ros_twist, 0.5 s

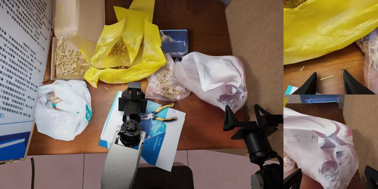R 439 -256 145, 93 -1 -37, -1 -100 0, 89. L 549 92 17, 83 -5 -56, -11 -99 -8, 39. Camera 356 71 694, 25 -2 -97, -4 -100 1

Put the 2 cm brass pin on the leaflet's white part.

right_twist: {linear: {x: 0.000, y: 0.000, z: 0.000}, angular: {x: 0.00, y: 0.00, z: 0.00}}
right_gripper: {position: 0.089}
left_twist: {linear: {x: 0.002, y: -0.001, z: -0.010}, angular: {x: 0.00, y: 0.00, z: 0.01}}
left_gripper: {position: 0.038}
